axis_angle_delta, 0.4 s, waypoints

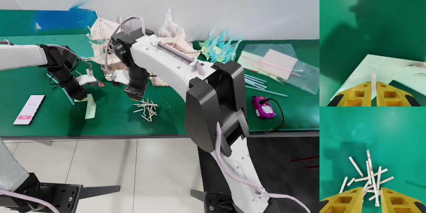R 368 42 94, 7 19 -98, 98 -19 3, 17. L 399 324 17, -1 1 -100, -73 -69 0, 3. Camera 60 -78 528, 50 5 -86, 5 -100 -3

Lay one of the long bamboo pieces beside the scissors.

right position: 0.2 2.7 -4.7; rotation: -0.01 0.15 0.99 9.3; gripper: 1.7
left position: 0.3 0.0 1.1; rotation: 0.04 -1.00 0.01 1.9; gripper: 1.8
